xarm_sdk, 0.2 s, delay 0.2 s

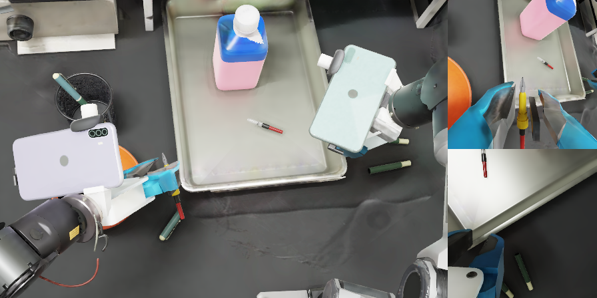R 274 -340 86, 26 6 -96, 79 -58 17, 24. L 244 -20 136, 50 -55 -66, -16 -81 56, 6. Camera 4 3 866, 34 -15 -93, -18 -98 9
right.set_servo_cartesian([274.5, -339.6, 85.7, 169.8, -11.7, 55.7])
right.set_gripper_position(176)
left.set_servo_cartesian([244.3, -19.9, 135.6, 139.9, -29.7, 11.7])
left.set_gripper_position(45)

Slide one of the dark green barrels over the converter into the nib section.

right.set_servo_cartesian([271.9, -406.4, 65.9, 172.2, -2.4, 67.0])
right.set_gripper_position(177)
left.set_servo_cartesian([244.2, -20.0, 135.5, 140.1, -29.6, 11.6])
left.set_gripper_position(0)
